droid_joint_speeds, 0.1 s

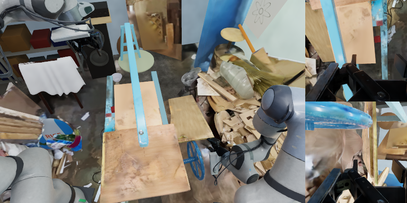R joints -13 40 5 -151 151 116 -99, 426 -321 -97, 75 38 -55, 50 23 83, 61. L joints -63 -18 50 -103 6 98 -21, 516 317 460, 7 -16 -98, -13 98 -17, 66. Camera -111 -18 940, 63 7 -77, 11 -99 0

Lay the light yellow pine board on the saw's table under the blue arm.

[0.00, 0.08, 0.03, 0.09, 0.03, 0.01, 0.01, 0.31, 0.00, 0.00, 0.00, 0.00, 0.00, 0.00, 0.00, 0.25]
